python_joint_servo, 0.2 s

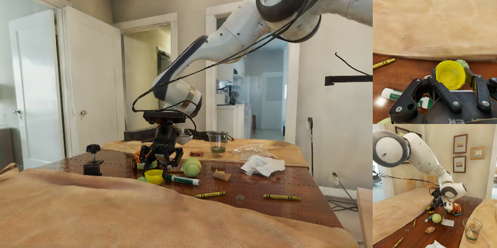R joints -14 54 10 -81 35 104 42, 624 106 38, -29 71 -64, 92 40 3, 59. Camera 187 530 250, 59 -80 -11, -80 -59 -2
arm.servo_j([-0.239, 0.946, 0.178, -1.416, 0.617, 1.821, 0.736])
arm.gripper.move(0.059)

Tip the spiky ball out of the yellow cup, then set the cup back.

arm.servo_j([-0.227, 0.954, 0.173, -1.412, 0.614, 1.830, 0.772])
arm.gripper.move(0.019)
